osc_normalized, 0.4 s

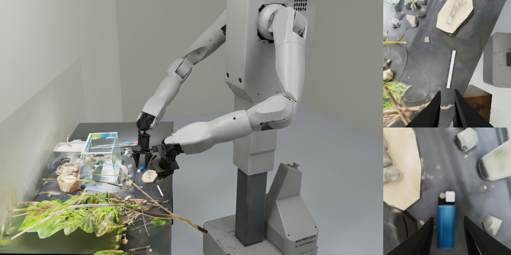R 577 -118 17, 21 26 -94, 79 -61 1, 42. L 580 179 95, 2 -50 -86, -100 -6 0, 19. Base. Camera 1102 1647 887, -39 -86 -34, -91 41 0

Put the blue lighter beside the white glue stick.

[-0.025, 0.013, -0.019, -0.006, 0.006, -0.010, 0.03, 0.000, 0.000, 0.000, 0.000, 0.000, 0.000, 0.55, 0.000, 0.000, 0.000]
